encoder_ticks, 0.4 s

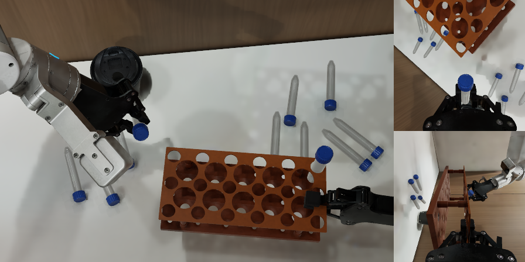R joints 35 65 -48 -90 -34 -57 -14, 437 -141 222, 24 97 0, -1 0 100, 4. L joints -111 21 124 -48 -47 -48 -68, 566 85 241, 4 -54 -84, -43 75 -50, 14. Camera 208 35 970, 42 -4 -91, -10 -100 0
2448,2784,1506,1021,1663,1399,1885,4,785,2289,3461,1498,1515,1504,1275,14

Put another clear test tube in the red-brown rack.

2448,2784,1506,1021,1663,1399,1885,0,786,2269,3420,1494,1347,1668,1193,0
